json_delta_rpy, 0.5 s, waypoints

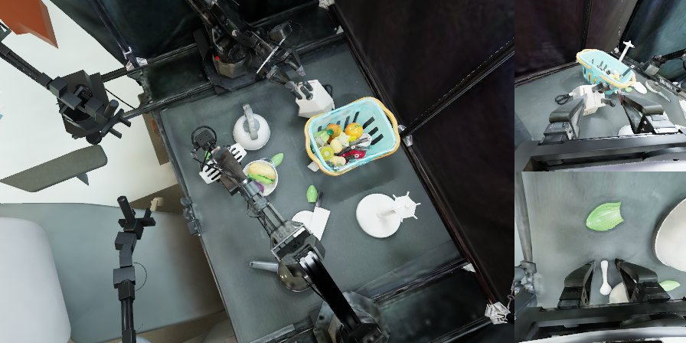R -163 118 12, -4 14 -99, 96 29 0, 38. L 138 257 171, 51 -82 -27, -74 -58 34, 60. Camera -162 -168 1051, 9 23 -97, 93 -38 0

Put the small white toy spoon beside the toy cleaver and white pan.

{"right": {"position": {"x": 0.9, "y": -3.0, "z": -3.7}, "rotation": {"roll": -0.7, "pitch": -0.2, "yaw": 0.2}, "grip": 0.00}, "left": {"rotation": {"roll": -0.1, "pitch": 0.0, "yaw": 0.0}}}
